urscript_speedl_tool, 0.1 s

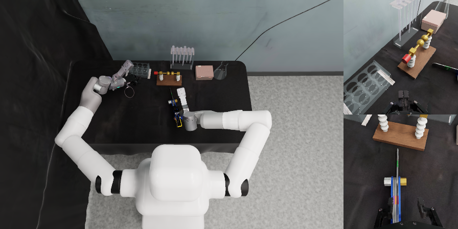R 60 1152 460, -17 74 65, 97 1 25, 45. L -186 1104 619, 64 57 51, 62 0 -78, 2. Camera 1245, 1 94 33, 100 -1 0

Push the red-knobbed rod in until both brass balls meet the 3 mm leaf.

halt
